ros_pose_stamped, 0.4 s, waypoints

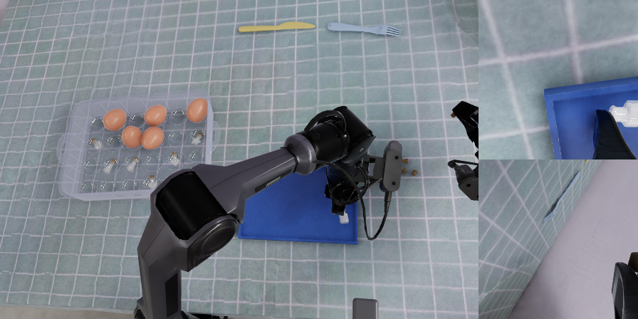R 345 -184 146, 82 46 -35, 8 50 86, 7. L 263 5 21, -3 3 -100, -99 17 3, 35. Camera -30 7 863, 38 21 -90, 6 -98 -21
right_pose: {position: {x: 0.3447, y: -0.1838, z: 0.1457}, orientation: {x: 0.262, y: 0.778, z: 0.426, w: 0.380}}
right_gripper: {position: 0.0073}
left_pose: {position: {x: 0.2629, y: 0.0051, z: 0.0210}, orientation: {x: 0.646, y: -0.763, z: -0.019, w: 0.003}}
left_gripper: {position: 0.0348}

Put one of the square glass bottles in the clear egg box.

right_pose: {position: {x: 0.3448, y: -0.1838, z: 0.1458}, orientation: {x: 0.263, y: 0.778, z: 0.426, w: 0.380}}
right_gripper: {position: 0.0021}
left_pose: {position: {x: 0.2626, y: 0.0039, z: 0.0151}, orientation: {x: 0.646, y: -0.763, z: -0.014, w: 0.002}}
left_gripper: {position: 0.0360}
